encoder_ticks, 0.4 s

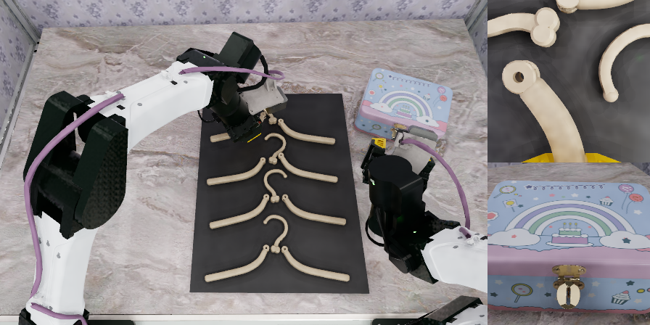R joints 27 78 15 35 46 20, 320 -276 105, 87 -37 -32, -38 -92 2, 53. L joints -33 129 103 -45 11 29, 409 1 41, 15 -32 -94, -90 -43 1, 11. Camera 1 -1 704, 44 2 -90, 0 -100 -2
2357,2933,2223,2447,2575,2271,53,1674,3521,3216,1541,2171,2383,11

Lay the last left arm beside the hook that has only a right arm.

2357,2933,2223,2447,2575,2271,53,1667,3516,3198,1591,2168,2363,0
